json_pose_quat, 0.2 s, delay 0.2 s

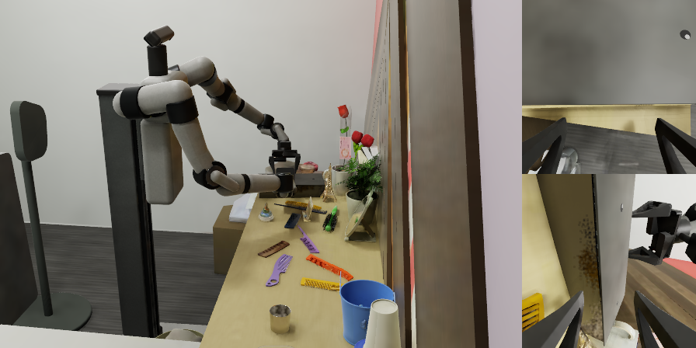R 375 253 75, -3 92 -38, -4 38 92, 47. L 360 430 48, 7 -64 -77, -99 -10 0, 81. Camera 497 -1751 841, -10 93 -34, 99 11 0
{"right": {"position": [0.375, 0.253, 0.075], "rotation": [0.000, -0.024, 0.831, 0.556], "gripper": 0.047}, "left": {"position": [0.360, 0.430, 0.048], "rotation": [0.227, 0.698, -0.629, 0.254], "gripper": 0.081}}

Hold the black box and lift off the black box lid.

{"right": {"position": [0.374, 0.270, 0.064], "rotation": [0.001, -0.024, 0.830, 0.557], "gripper": 0.034}, "left": {"position": [0.361, 0.424, 0.044], "rotation": [0.226, 0.700, -0.628, 0.254], "gripper": 0.080}}
